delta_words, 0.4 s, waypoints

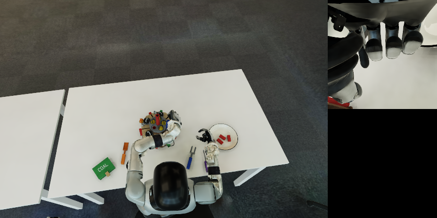R 187 1039 507, -75 53 40, -51 -9 -85, 31, tips -13 -75 136, -14 -118 135, 2 -82 86, 16 -84 82, 28 -86 76. L 19 932 532, -33 93 16, 43 0 90, 13, tips 17 84 132, 14 110 131, 17 82 84, 30 83 78, 44 87 71. Camera 1121, -2 83 56, 100 2 0

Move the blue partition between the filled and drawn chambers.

R right 0 tipaway 0 open 3i500500500m500500500r500500500 L right 1 down 17 away 1 tipaway 0 close 13t500500500i500499500r500500500
